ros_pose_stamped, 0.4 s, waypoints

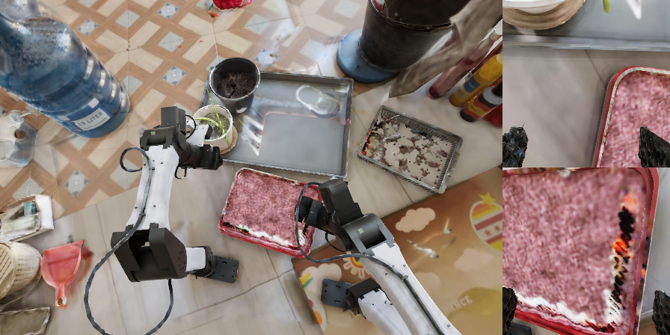R 199 -61 135, 24 36 -90, -10 -92 -39, 90. L 300 262 149, 22 -24 -95, 3 -97 25, 73. Camera 51 19 891, 32 14 -94, 19 -98 -9
right_pose: {position: {x: 0.1992, y: -0.0606, z: 0.1355}, orientation: {x: -0.973, y: 0.073, z: -0.109, w: 0.191}}
right_gripper: {position: 0.0899}
left_pose: {position: {x: 0.3004, y: 0.2624, z: 0.1494}, orientation: {x: 0.986, y: 0.029, z: 0.106, w: 0.125}}
left_gripper: {position: 0.0729}

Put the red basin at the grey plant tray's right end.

right_pose: {position: {x: 0.1993, y: -0.0605, z: 0.1358}, orientation: {x: -0.973, y: 0.073, z: -0.110, w: 0.192}}
right_gripper: {position: 0.0907}
left_pose: {position: {x: 0.2587, y: 0.2131, z: 0.1464}, orientation: {x: 0.978, y: -0.008, z: 0.105, w: 0.179}}
left_gripper: {position: 0.0830}
